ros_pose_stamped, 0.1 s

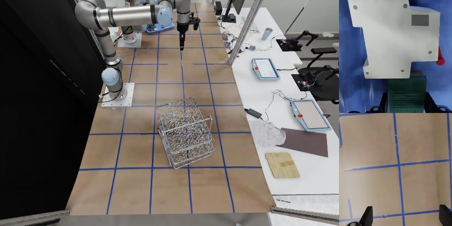R 518 -237 367, 3 -3 -100, -8 -100 3, 88. L 229 598 26, 18 -33 -93, 87 49 0, 50. Camera 431 -1117 1005, 0 49 -87, 100 -1 -1
right_pose: {position: {x: 0.5182, y: -0.2366, z: 0.3672}, orientation: {x: 0.999, y: -0.042, z: 0.016, w: 0.014}}
right_gripper: {position: 0.0876}
left_pose: {position: {x: 0.2288, y: 0.5978, z: 0.0256}, orientation: {x: 0.495, y: 0.848, z: -0.097, w: 0.165}}
left_gripper: {position: 0.0505}

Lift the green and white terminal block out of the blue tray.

left_pose: {position: {x: 0.2288, y: 0.5971, z: 0.0274}, orientation: {x: 0.494, y: 0.847, z: -0.100, w: 0.167}}
left_gripper: {position: 0.0106}
